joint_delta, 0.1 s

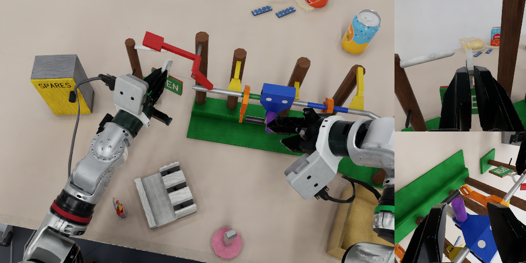R joints -75 -56 35 52 -3 -81 70, 350 -132 170, 28 67 -69, 13 68 72, 39. L joints -33 16 -7 0 -15 16 -1, 438 91 148, 96 -27 7, -26 -96 -7, 6. Camera 75 -59 662, 45 10 -89, 22 -97 0

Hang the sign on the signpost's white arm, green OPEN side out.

R480526412566361429462499 L495500496498503497499494
